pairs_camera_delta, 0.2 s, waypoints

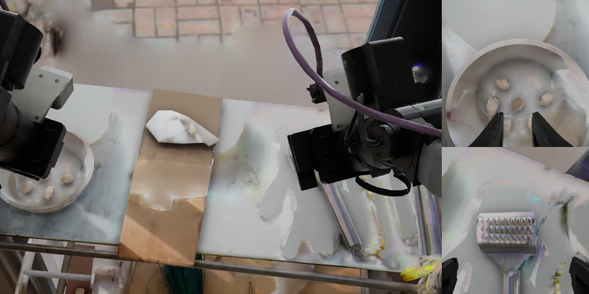R 143 8 803, -18 9 98, 95 -23 20, 89. L -229 12 772, 4 26 96, 95 29 -12, 21. Camera 714, 6 -56 -82

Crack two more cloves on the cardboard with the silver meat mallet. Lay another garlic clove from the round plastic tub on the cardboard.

R: position x=-7 y=-2 z=-5 rotation rx=+0.7 ry=-2.1 rz=-0.4 grip=+1 | L: position x=+0 y=+0 z=+0 rotation rx=-0.1 ry=+0.0 rz=+0.0 grip=+1
